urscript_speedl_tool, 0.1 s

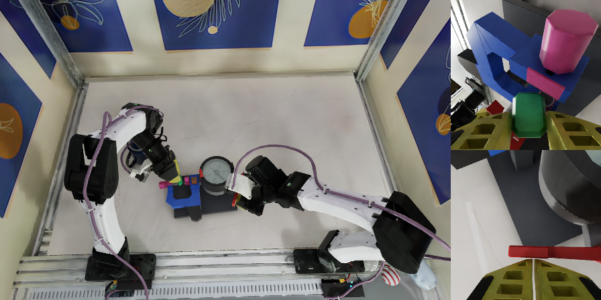R 34 891 347, -55 82 15, 27 0 96, 0. L -159 875 420, 53 74 -42, -16 57 80, 25. Camera 977, -1 86 51, 100 1 0

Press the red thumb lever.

speedl(in_tool([0.000, 0.000, 0.000, 0.00, 0.00, 0.00]), a=5) # right
rq_move(255) # right
speedl(in_tool([0.001, 0.001, 0.007, 0.00, 0.00, 0.00]), a=5) # left
rq_move(255) # left
